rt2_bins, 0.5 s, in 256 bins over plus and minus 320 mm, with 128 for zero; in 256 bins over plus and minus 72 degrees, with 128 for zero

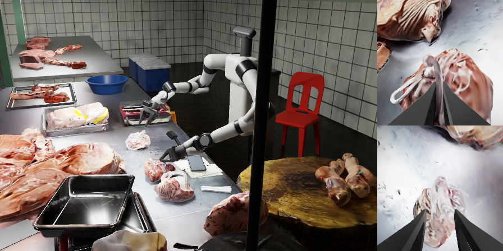R 490 -197 142, 59 33 -73, 71 -65 28, 36. L 489 160 81, 74 -48 -48, -65 -68 -32, 8. Camera 931 1690 831, -33 -88 -34, -94 35 0

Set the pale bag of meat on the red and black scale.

0 128 128 129 128 128 128 154 129 128 129 128 128 129 153
